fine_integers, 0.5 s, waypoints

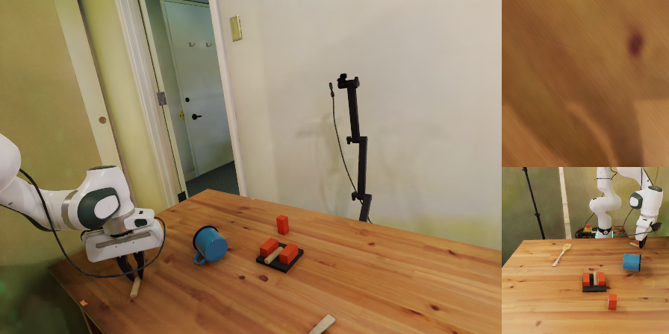R 386 175 14, 0 0 -100, 76 -64 0, 16. Camera 90 -547 506, 75 60 -29, 59 -80 -13
38640,17474,1417,28491,13238,-35,1639

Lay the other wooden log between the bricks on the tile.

40175,15404,6255,28538,12986,20,148
